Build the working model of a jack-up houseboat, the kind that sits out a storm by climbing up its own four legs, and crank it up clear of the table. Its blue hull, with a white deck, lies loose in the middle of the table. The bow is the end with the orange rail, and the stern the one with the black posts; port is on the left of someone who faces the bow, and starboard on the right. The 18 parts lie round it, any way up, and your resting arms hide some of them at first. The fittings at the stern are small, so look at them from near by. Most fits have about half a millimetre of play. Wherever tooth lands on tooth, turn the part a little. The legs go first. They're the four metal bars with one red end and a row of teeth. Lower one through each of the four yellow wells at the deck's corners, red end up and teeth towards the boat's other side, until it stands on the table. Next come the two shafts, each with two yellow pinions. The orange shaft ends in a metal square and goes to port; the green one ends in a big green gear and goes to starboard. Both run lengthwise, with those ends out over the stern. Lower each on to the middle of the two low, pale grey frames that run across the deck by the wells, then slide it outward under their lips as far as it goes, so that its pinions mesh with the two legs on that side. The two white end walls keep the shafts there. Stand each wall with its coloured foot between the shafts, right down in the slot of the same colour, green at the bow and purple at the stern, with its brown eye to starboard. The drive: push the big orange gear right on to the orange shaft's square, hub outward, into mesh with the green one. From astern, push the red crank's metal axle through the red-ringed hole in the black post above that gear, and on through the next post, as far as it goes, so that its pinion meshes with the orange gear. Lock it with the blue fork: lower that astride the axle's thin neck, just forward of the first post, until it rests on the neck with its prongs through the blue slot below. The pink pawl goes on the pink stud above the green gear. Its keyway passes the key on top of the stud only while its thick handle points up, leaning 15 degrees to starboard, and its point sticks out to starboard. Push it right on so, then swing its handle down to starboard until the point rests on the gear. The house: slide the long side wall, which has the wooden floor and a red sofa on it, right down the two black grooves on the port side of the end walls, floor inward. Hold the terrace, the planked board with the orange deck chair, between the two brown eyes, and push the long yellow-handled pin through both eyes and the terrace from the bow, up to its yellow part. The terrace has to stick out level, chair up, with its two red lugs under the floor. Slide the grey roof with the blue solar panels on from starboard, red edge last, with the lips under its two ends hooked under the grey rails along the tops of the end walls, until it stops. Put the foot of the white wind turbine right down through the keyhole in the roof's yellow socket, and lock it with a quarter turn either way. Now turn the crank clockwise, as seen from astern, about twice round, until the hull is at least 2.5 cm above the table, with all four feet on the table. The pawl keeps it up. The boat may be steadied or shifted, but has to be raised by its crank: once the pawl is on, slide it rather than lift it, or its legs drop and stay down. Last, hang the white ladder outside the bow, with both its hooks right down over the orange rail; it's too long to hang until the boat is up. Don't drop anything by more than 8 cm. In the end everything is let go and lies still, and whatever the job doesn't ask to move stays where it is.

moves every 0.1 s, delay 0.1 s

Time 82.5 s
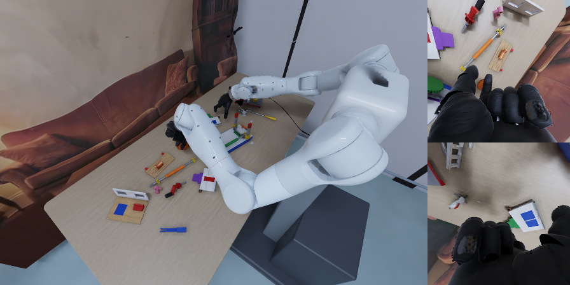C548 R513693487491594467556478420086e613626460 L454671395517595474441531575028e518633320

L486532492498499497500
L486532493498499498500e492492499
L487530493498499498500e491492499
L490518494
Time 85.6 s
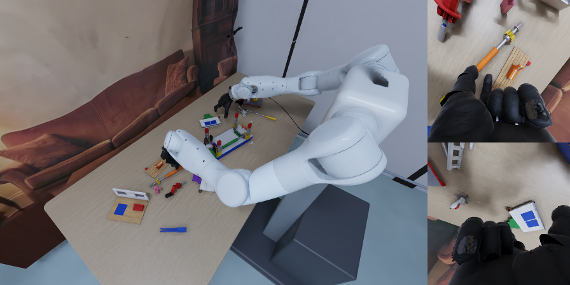C548 R513692487491594467556478420086e613626460 L445699389523592470443538573028e514629321

L504510496
L504509496
L503508497
L503509496
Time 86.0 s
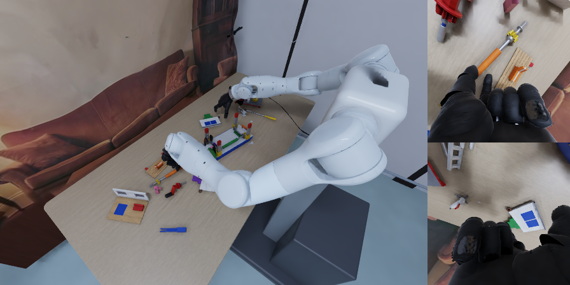C548 R513692487491594467556478420086e613626460 L446702388524592470443538573028e515629321

L502506497
L502505498500500499488
L501506499500500499488
L501507499500500500493
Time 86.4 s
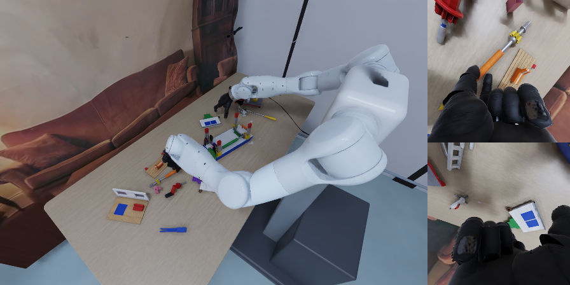C548 R513692487491594467556478420086e613626460 L447704387524592470443539573019e515629321

L501506500
L502504501500500499484
L503503500499500499485
L502502500499500500491
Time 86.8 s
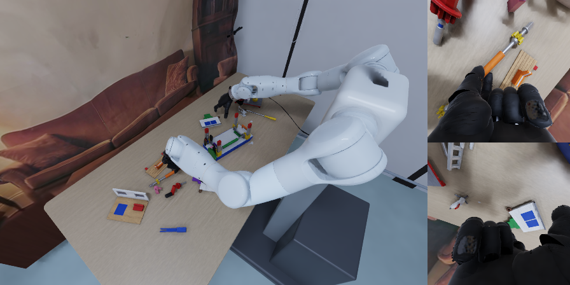C548 R513692487491594467556478420086e613626460 L446705387524592470443539573012e515629321

L502501500500500500491
L502501500500500499491
L502502500
L501501499
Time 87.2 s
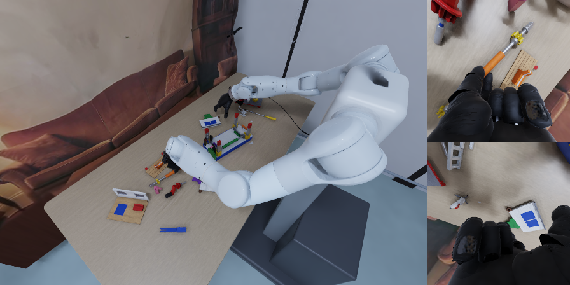C548 R513692487491594467556478420086e613626460 L447705387524592470443539573012e515629321

L501501500
hold
hold
R498502503497502506460 L503486501
R496503505494505513460 L504471502
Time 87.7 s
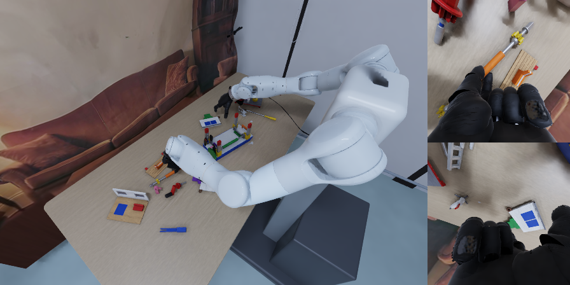C548 R512692488486593466556479420062e615627460 L448705386526591468443541572012e515630320

R501505505496504509469 L500474504
R501506502497503507485 L505476509503501503491
R496504502496503509495 L514475512503501503491
R499506504495503510500 L517470517504500503491
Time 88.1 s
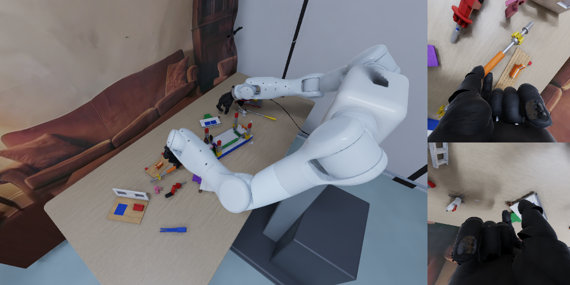C548 R511693489473588462554481418030e618629459 L450696389524592470443538573012e516630318

R500504503497502506500 L510480511503500502491
R501505503497502505500 L511481512503501502491
R498504502496503509500 L516477514503500502491
R499506503495504510500 L519472519504500503491
